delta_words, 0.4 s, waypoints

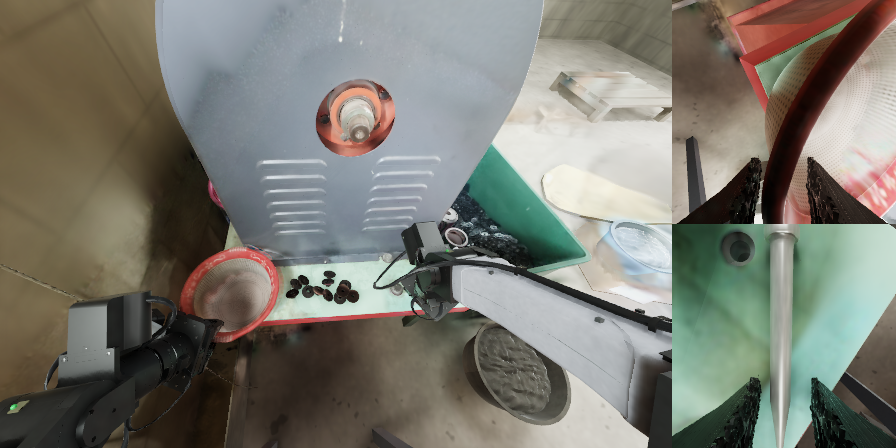R 233 536 178, 30 94 17, 57 -3 -82, 33. L -206 484 88, 16 87 48, 24 -50 83, 31. Camera 551, 4 82 58, 100 -5 0

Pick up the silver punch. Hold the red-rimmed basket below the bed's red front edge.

R left 1 down 6 away 2 tipleft 1 close 33 L left 3 down 1 tipnear 1 ccw 1 tipleft 1 close 31
